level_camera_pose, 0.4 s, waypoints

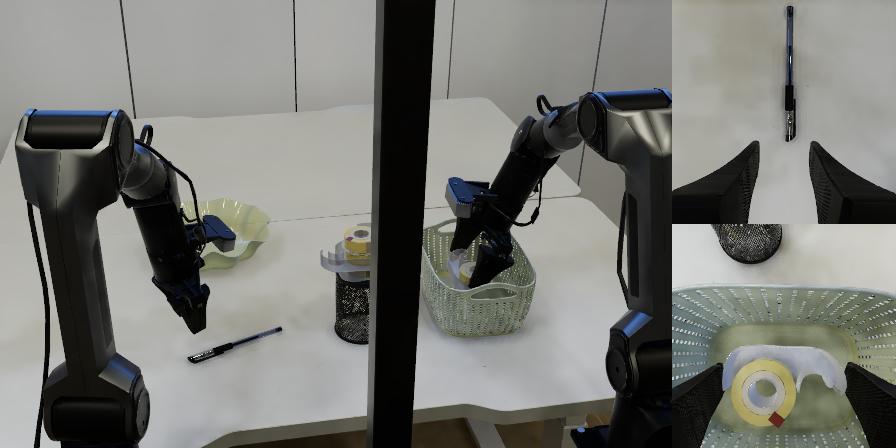R 204 658 1121, -41 91 -4, -14 -2 99, 93. L -204 660 981, 14 98 10, 52 1 -86, 39. Camera 737, 0 47 89, 100 0 0
R551665530459591496486498599093 L449665495514598510552501414039

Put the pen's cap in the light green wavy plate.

R546635530456588515496481598082 L449665495514598510551501414038
